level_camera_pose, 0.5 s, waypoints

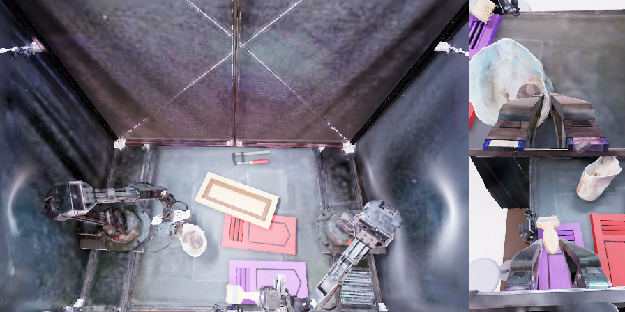R 95 1080 -41, -76 65 6, 4 -3 100, 27. L -215 1141 182, 21 77 -60, -98 15 -15, 5. Camera 1241, 1 90 43, 100 -1 0
R524770240424565506504497600027 L446785295521577440402515485005

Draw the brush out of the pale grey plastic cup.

R525772240425565506504495600016 L446785295521577440402515485003
